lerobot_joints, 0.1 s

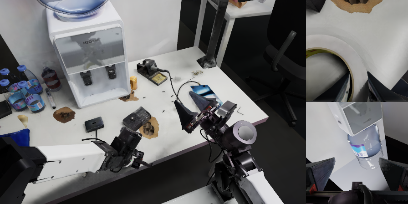R joints -4 0 1 19 -25 27, 223 -241 256, 89 37 28, -45 83 33, 88. L joints -59 108 59 -10 -8 -13, 226 -65 13, 35 -37 -86, -72 -70 1, 20. Camera -121 3 706, 61 -25 -75, -38 -92 0
{"right_j1.pos": -4.1, "right_j2.pos": 0.0, "right_j3.pos": 0.7, "right_j4.pos": 19.4, "right_j5.pos": -25.3, "right_j6.pos": 27.5, "right_grip.pos": 100, "left_j1.pos": -59.2, "left_j2.pos": 108.0, "left_j3.pos": 59.0, "left_j4.pos": -10.0, "left_j5.pos": -8.3, "left_j6.pos": -13.3, "left_grip.pos": 23}

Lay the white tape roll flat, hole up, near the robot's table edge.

{"right_j1.pos": -4.1, "right_j2.pos": 0.0, "right_j3.pos": 0.7, "right_j4.pos": 19.4, "right_j5.pos": -25.3, "right_j6.pos": 27.5, "right_grip.pos": 100, "left_j1.pos": -59.3, "left_j2.pos": 108.9, "left_j3.pos": 57.5, "left_j4.pos": -7.6, "left_j5.pos": -8.4, "left_j6.pos": -12.7, "left_grip.pos": 0}
